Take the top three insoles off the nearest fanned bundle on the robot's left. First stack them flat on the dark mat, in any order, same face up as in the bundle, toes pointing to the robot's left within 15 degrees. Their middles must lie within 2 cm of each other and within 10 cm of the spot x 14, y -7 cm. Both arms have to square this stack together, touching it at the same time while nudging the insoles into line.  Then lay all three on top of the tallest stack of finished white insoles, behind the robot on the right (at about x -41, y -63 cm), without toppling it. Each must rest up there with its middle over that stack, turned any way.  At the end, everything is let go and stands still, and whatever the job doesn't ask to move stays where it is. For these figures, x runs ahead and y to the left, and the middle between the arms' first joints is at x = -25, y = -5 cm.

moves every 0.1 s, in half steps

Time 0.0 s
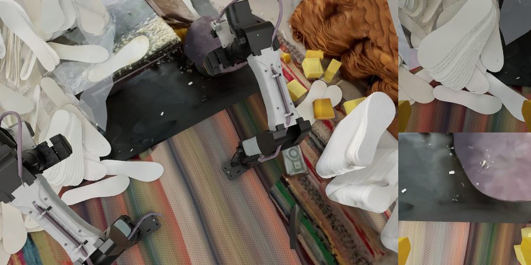C570 R518671380477589539586500551094 L391671298473588538583501555094

L494508510500508500500
L489518521499516502500
L480534542497530501500
L474546555497540501500
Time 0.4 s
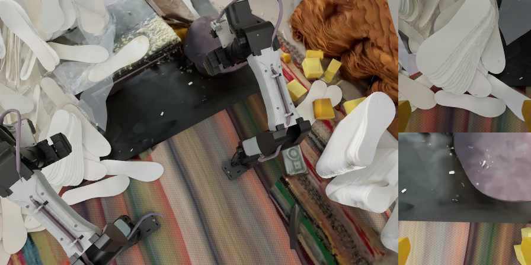C570 R518671380477589539586500551094 L388675302476589539587503549094

L473552564497548501500
L476552563497552501500
L476548563499554502500
L475548565499556502500
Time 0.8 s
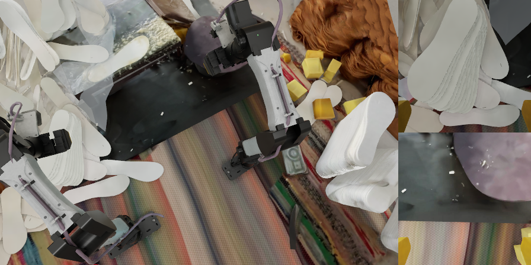C570 R518671380477589539586500551094 L383685312486591540596503526094

L472546565501556503500
L470540569502556504500
L466526571507556507500
L465520573511556509500
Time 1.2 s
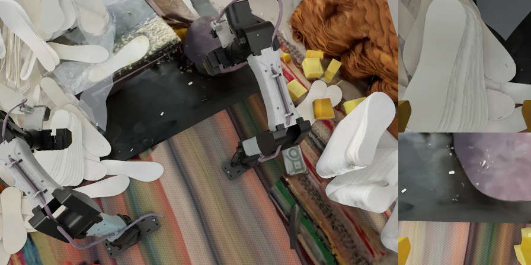C570 R518671380477589539586500551094 L377697321499593537600501501094

L466524571511556509500
L470524566509552508500
L475514553509542508500
L479510541510528506500
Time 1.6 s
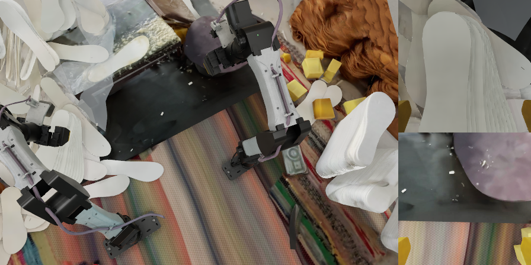C570 R518671380477589539586500551094 L372704330506593536598502479094

L482506531511516505500
L483506530509510504500
L484508528511506502500
L486506526509504501500
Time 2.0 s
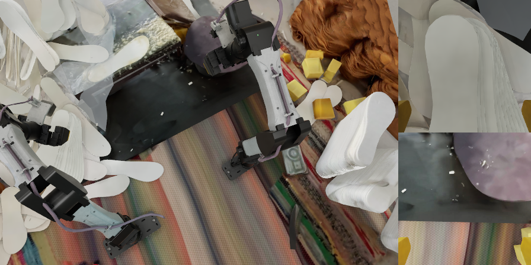C570 R518671380477589539586500551094 L370708332506592538597504475094

L489506524507504500500
L492508521506504499500
L489506521507504500500
L489504521509504501500
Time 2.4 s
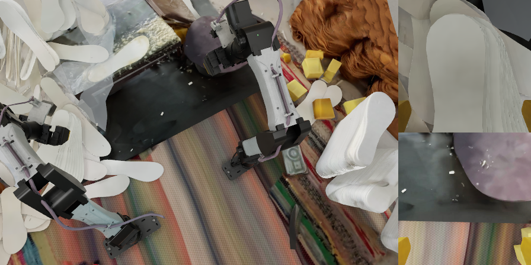C570 R518671380477589539586500551094 L369710334507592537597504474094

L492502521509502501500
L496500517507502500500
L500500512
L501500510
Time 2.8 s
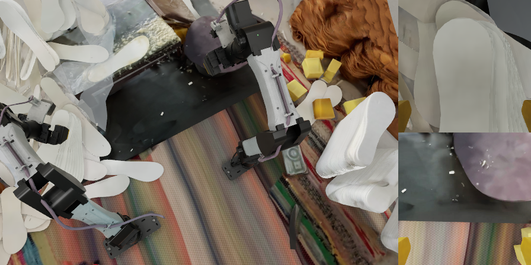C570 R518671380477589539586500551094 L368710335505592539596506474094

L501500510
L501502510
L501500510
L501500510
L502500511
L502500511
L501500510
L501500510
L501500510
L501500510
L499512513
L495520516
L495532511
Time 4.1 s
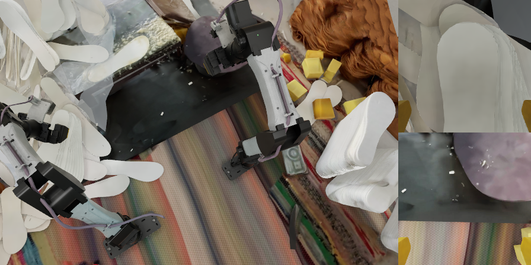C570 R518671380477589539586500551094 L366712336505591541596506474094

L502540504
L504534500
L506530499
L504524500
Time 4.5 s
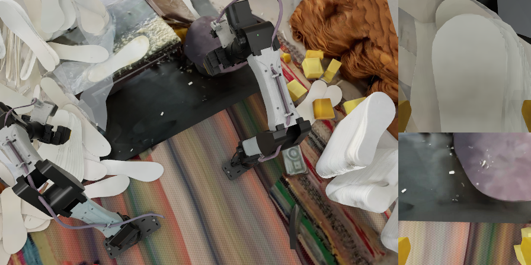C570 R518671380477589539586500551094 L366717337505591541596506474094

L506524499
L506522499
L504520500
L504516500
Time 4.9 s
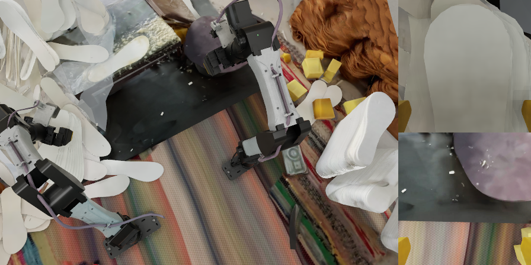C570 R518671380477589539586500551094 L366720337506591540596506474094

L504516500
L504518500
L504516500
L506512499
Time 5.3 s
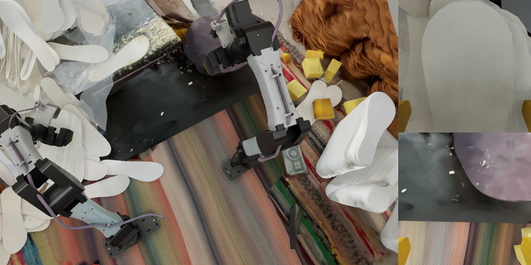C570 R518671380477589539586500551094 L366721337505591541596506474094

L506512499
L504510498
L504510498
L506510499
L506510499
L506510499
L506510499
L506510499
L504510498
L504510498
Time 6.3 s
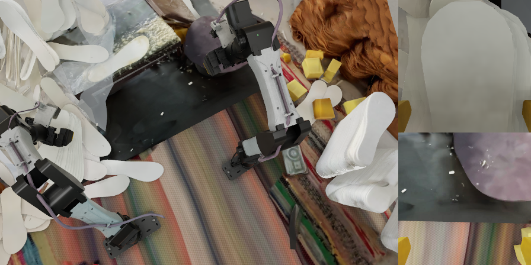C570 R518671380477589539586500551094 L366721337506591542596506474094

L504508498
L504508498
L504508498
L504508498
L504508498
L504508498
L504506498
L504508498
L504508498
L504508498
L504506498497500498495
L504506498497500498495
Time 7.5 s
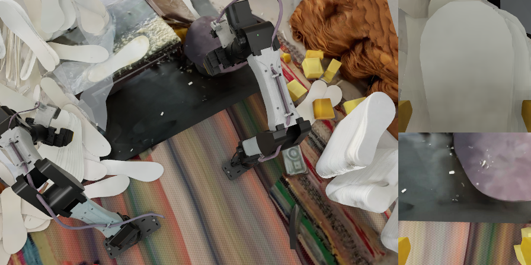C570 R518671380477589539586500551094 L367721337507591542596505474091

L501506498497500501492
L498506499497500501492
L498506499496500502492
L496504500496500502492
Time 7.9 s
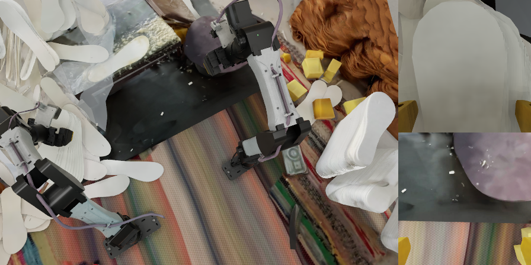C570 R518671380477589539586500551094 L368721337509590542596503473081

R497506501500492500500 L494484498500500507492
R492512502500484500500 L492464497503500514492
R486524503500470500500 L492436497507498519492
R481528507501462503500 L493408496513498525492
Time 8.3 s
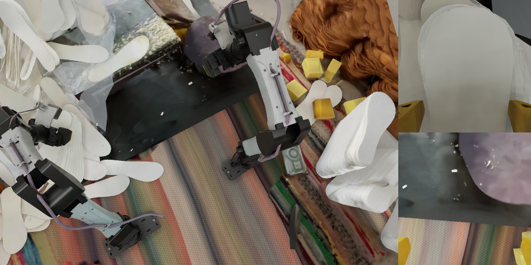C570 R517673380474589537581500558094 L368720336508590542596504473070

R485524505501464503500 L491400496514498526492
R482522505502464504500 L524412503511504519492
R482522505502464504500 L554436508505510515492
R481524504502462504500 L579456510499514509495
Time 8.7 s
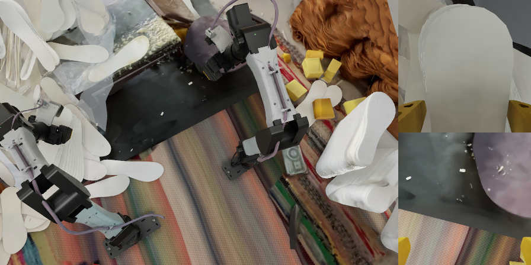C570 R516677381468589532571500571094 L373714337505590544595510469067

R485518505501472503500 L558460506500510507506
R485518505501470503500 L553458503500508507500
R484518506502470504500 L561458501498508506500
R484524506502466504500 L577458502497510505500
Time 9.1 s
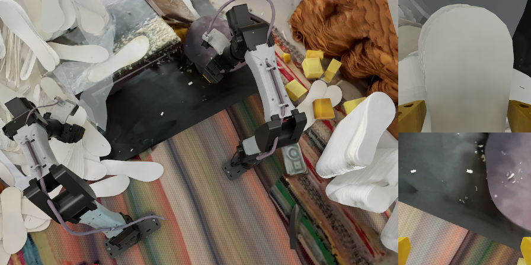C570 R514681381463589527560501580094 L385715339509592539592507462067

R487518506502472504500 L556456505500506507500
R485518505502472504500 L554458504501506506500
R484518506502468504500 L561460501498506506500
R482524505501466503500 L577462502497508505500
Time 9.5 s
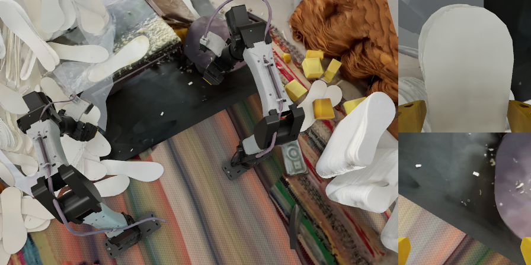C570 R512684382460589521548501588094 L396715340513593534589504455067

R488518504501474503500 L556460505501506506500
R488518504501472506500 L553462503501506506500
R485520505501470506500 L560466503500506504500
R484526506501464506500 L575466505498508503500
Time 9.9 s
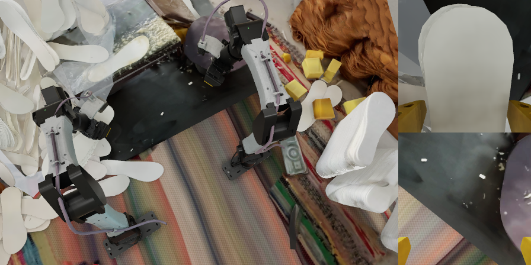C570 R511687382457589515535501594094 L408715342516594529586501448067

R487520506501472506500 L554462504502506504500
R487518506502472504500 L551466509502504504500
R485518505503470507500 L556472512501506503500
R482524505501466506500 L569476515498508503500
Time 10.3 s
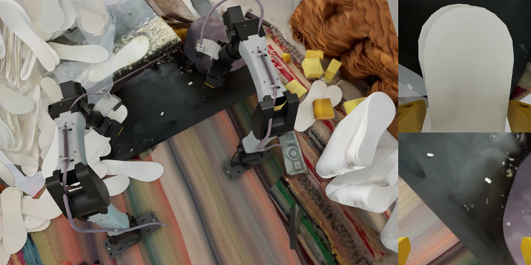C570 R509691383455589509522501598094 L419716344519595525582499443067

R481526504501462506500 L575482524501510503500
R481526504501460506500 L569490533501510506500
R482524503501460506500 L562498537501508506500
R480522501503460507500 L560504548503510507500
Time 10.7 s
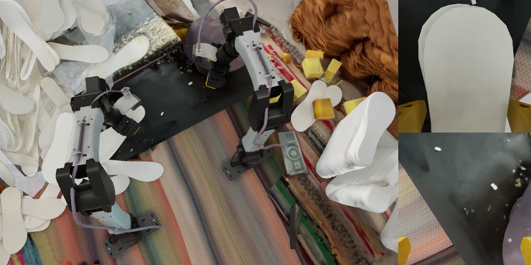C570 R508696384454589500504502600094 L433719346521596518576496435067

R479518503503460507500 L557502556505508508500
R479516503503460507500 L556498562507510507500
R478514505505460508500 L552498567509510508500
R476508508506460509500 L551502568510510506500
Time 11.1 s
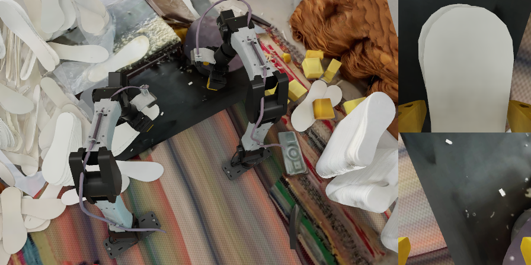C570 R507702385455589491487504599094 L444726353521597514570495429067

R474506507506460509500 L552504571510510506500
R477500507506470509500 L534492555508504505500
R478502505506470509500 L534490558510506506500
R479504508505468508500 L540492564511506505500
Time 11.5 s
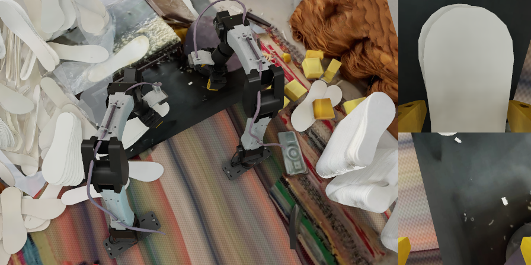C570 R505704385455588485472503596094 L452731360520597512566495425067

R476510508505464508500 L553500569510510506500
R479506508505472508500 L539496554508508505500
R480504506505472508500 L538496553507508504500
R479504508505468508500 L542496557508508505500
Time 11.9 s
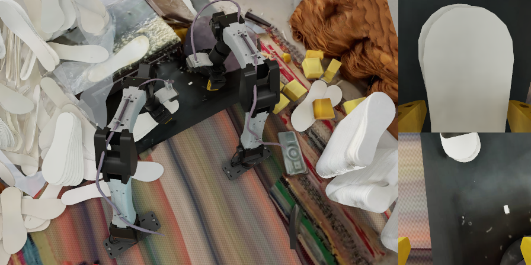C570 R503707386457588478459502591094 L460736366520597510560496420067

R476510508503466507500 L548502566509510504500
R480508506503472507500 L539498546507508504500
R485500505503482507500 L527504536507504504500
R490492505506490506500 L512502534509502504500
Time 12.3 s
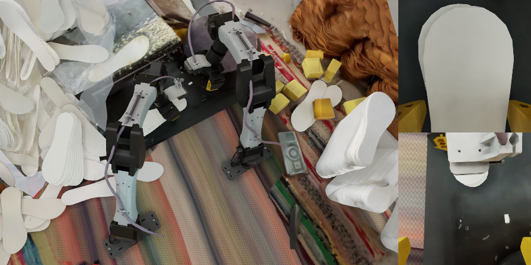C570 R502710386459587473449502586094 L467742371520598508556495418067

R490490505504494505500 L510506533509502504500
R490490505502496504500 L509504534511502502500
R490490505502496504500 L510498533511502502500
R490490505502496504500 L510490533512502500500
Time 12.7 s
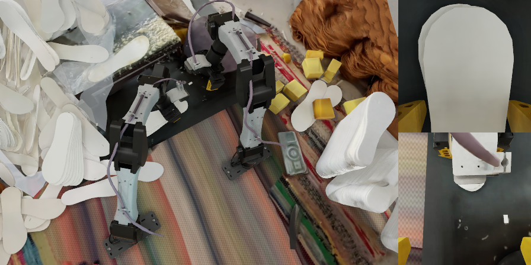C570 R502710386459587473448501585094 L468747372519598506556494417067

R490490505 L510486533513502501500
R490490505 L508480531513500501500
R490490505 L506482528511500502500
R491492504 L503488525511500502500
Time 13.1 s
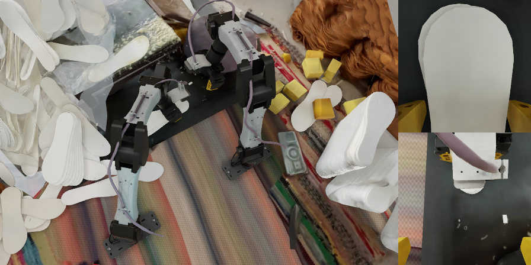C570 R502710387459587474448501585094 L469748373519598508555496417067

R491492504 L503492525511500502500
R492494502 L500494522508500503500
R493494503 L500492514
R493494503 L500492514
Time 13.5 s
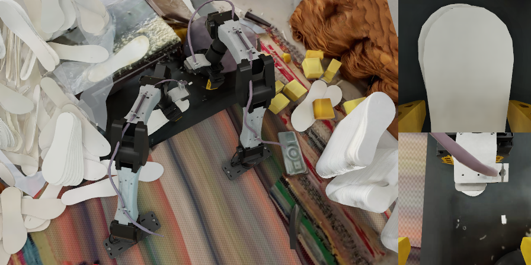C570 R501709387459587474447501585094 L469749374520598509555497417067

R493496503 L500492514
R494496501 L500492514
R494498501 L500492514
R494496501 L500490514
R494496501 L500490514
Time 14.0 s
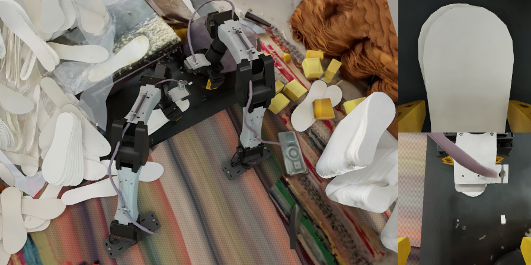C570 R501709387459587474447500585094 L469749375519598510555497417067

R494496501 L500490512
R494496501 L498490511
R494498501 L499490509
R496498500 L499490509
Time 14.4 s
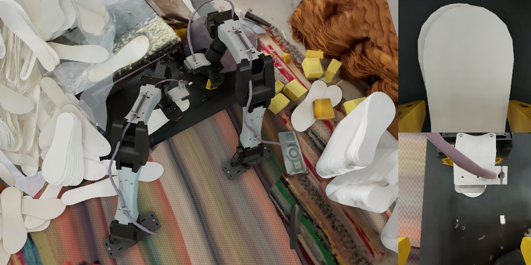C570 R501709387459587474447500585094 L469749375519598510555498417067

R496498500 L499490509
R496498500 L499490509
R496498500 L499490509
L499490509
L499490509
L499490509
L500492507
L500492504
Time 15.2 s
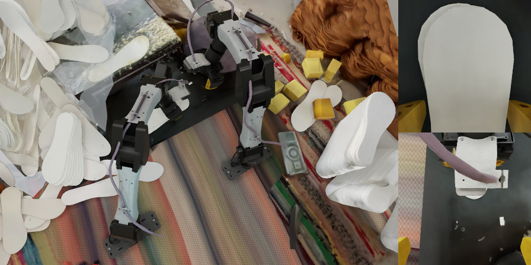C570 R501709387458587473447500585094 L469749375518598511555499417067

L501492503
L501492503
L501492503
L501492503
L502492501
L502494501
L502494501
L502494501
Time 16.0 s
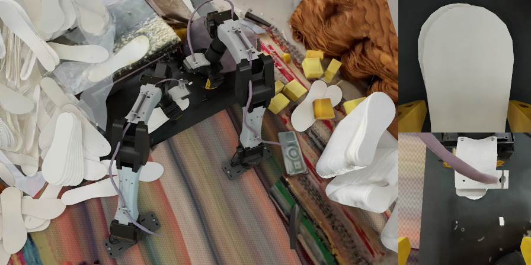C570 R500709387458587474447500585094 L469748376518598511555500417067

L502494501
L501496498
hold
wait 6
L501498498501500498528
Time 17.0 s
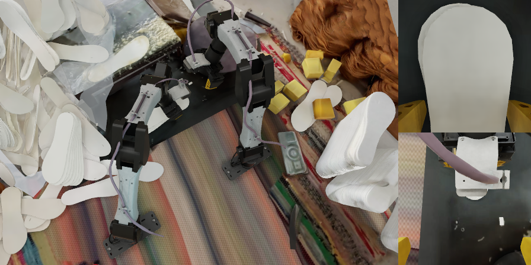C570 R500709387458587473447500584094 L469748376518598512555500417073

L501498498501500498528
L501498498498500499515
hold
hold
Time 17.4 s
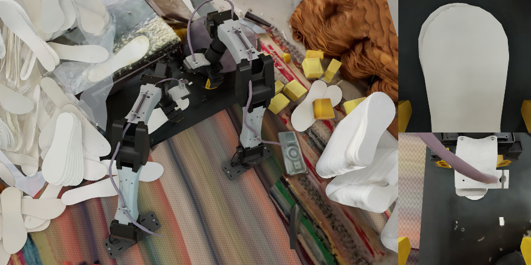C570 R500709387458587473447500584094 L469748376518598511555499417093

L501496503
L502496504
L503498502
L503476507507500497500
L502456511511500498500
L503428514517500496500
L504400517523500493500
L504390517525500495500
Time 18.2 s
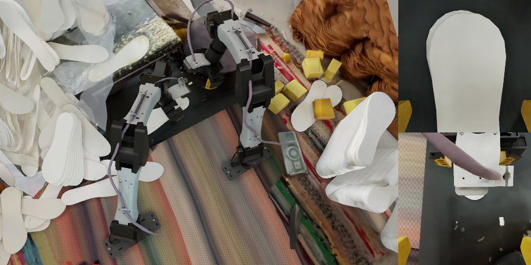C570 R500709387458587473447500584094 L469743377518597515555502417093

L491392511525506497500
L476408501522514500500
L452438486516528505500
L430462472509538508500
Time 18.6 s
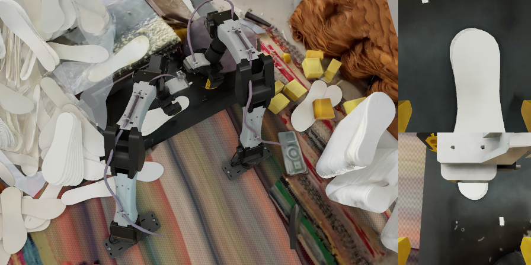C570 R500709387458587473447500584094 L467731378520595522548510413093

L412480463504544512500
L409488461505550515500
L414486459507554514500
L419482460507556514500
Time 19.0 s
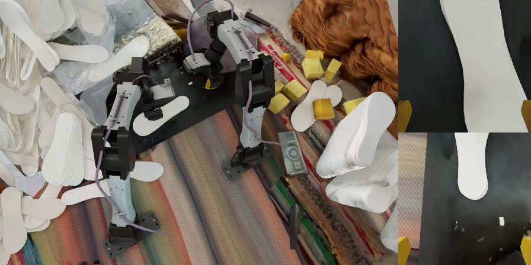C570 R500709387458587473447500584094 L453732373517597517528512405093

R484514492 L419480460507556514500
R466528483 L418480462507556514500
R450544470 L426484464506550513500
R446552458494504498500 L433484467506546513500
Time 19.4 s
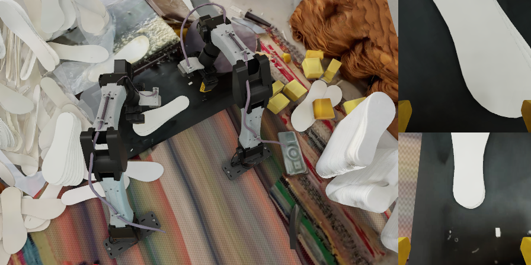C570 R494714385459587474443498582094 L441732369516598514504514401093

R444552457492506497500 L441484469506542513500
R464532467494508498500 L458484473505530510500
R464532467494510498500 L462490474504528509500
R458542466494510498500 L462496474502526508500
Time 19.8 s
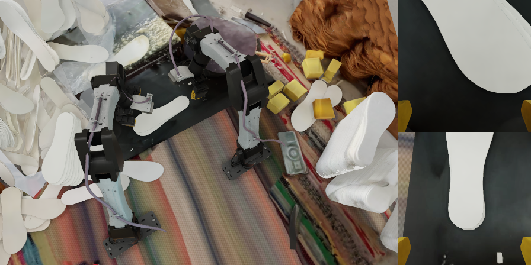C570 R485720381459587474443498582094 L436733367514598513488515402093

R446548458494508498500 L459502471501528510500
R464536463492508497500 L464498475502520508500
R468542465491508496500 L474510474497514505500
R463554469491508496500 L482520476492508502500
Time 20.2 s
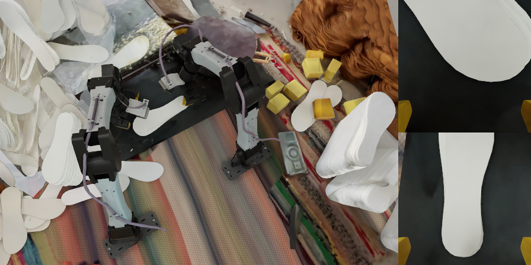C570 R477725377458587475443496582094 L432735365513599511478513403093

R452568460491506496500 L482532476488504500500
R473554464489508495500 L483530478488502500500
R488556471490508494500 L485544479487500499500
R495556482492508495500 L490552479485500498500
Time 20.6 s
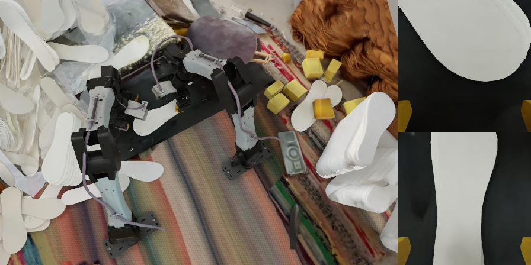C570 R470733374458587474443497582094 L431737364513599508477511403093

R496564481492508495500 L492554479484500499500
R500562478492506495500 L492550479485500498500
R501550479493506496500 L493542481487500499500
R502542482493506496500 L492536483488500500500
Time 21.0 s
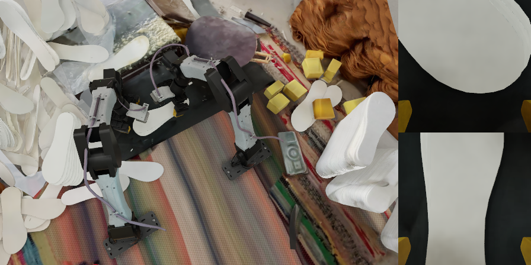C570 R468740372458587474444498583094 L431743362514599502476506403093

R505536484493504496500 L492534483489500498500
R509534487493504496500 L493532486491500499500
R510534488495504497500 L493536486491500499500
R510528488495504497500 L492538483489498498500
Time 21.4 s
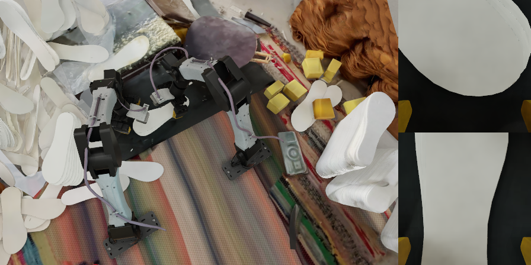C570 R467744372458587473444498583094 L432743362514599502476505403093

R510528488495504497500 L492542483488498500500
R512530489495504497500 L493548481487498499500
R512528489495504497500 L493548481487498499500
R513522487493504496500 L492546483487500499500
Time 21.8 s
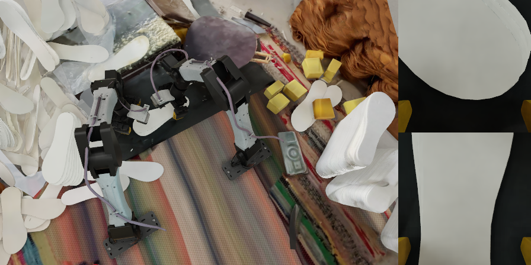C570 R467746372458587473444499583094 L432745361514599499476503403093

R510516488495504497500 L491540485489498498500
R509514489495504497500 L489532488494498498500
R509514489495504497500 L487526491494498498500
R509514489495504497500 L488524490
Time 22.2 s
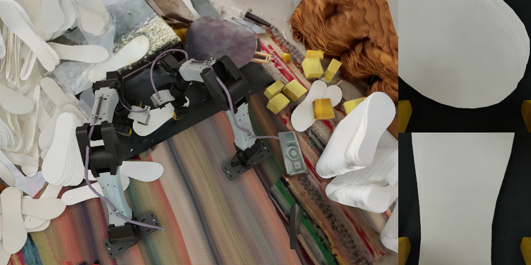C570 R468746372458587473444499583094 L432747360514599497476501403093

R509514489495504497500 L487524491
R509514489495504497500 L487524491
R508512491 L488524492
R506508494 L488524492
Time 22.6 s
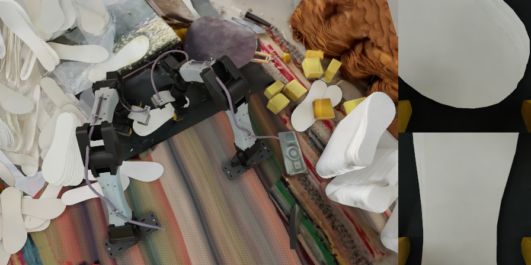C570 R468747371458587472445500583094 L432747360514599497476501403093

R506506494 L487524491
R508506495 L488524492
R508506495 L488524492
R508506495 L487524491
R509506496 L487524491
R509506496 L488524492
R509506496 L488524492
R509506496 L487524491
R509506496 L488524492
R508506498 L491526492
R508506498 L495526492
R508506498 L499526490
R508506498 L502528489
R509506496 L502528489
R508506498 L500528488
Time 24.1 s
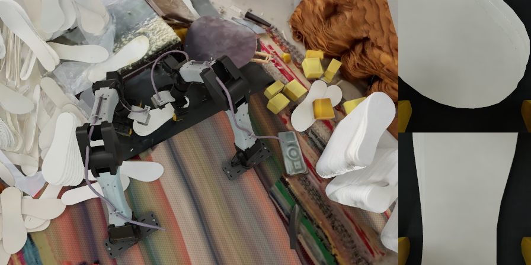C570 R468747371458586472445500584094 L432747360514599497476501403093

R507506497 L498528489
R506506499 L498528489494498498500
R506506499 L499528490
R506506499 L499528490
R506506499 L499528490
R506506499 L498526489
R506506499 L498526489
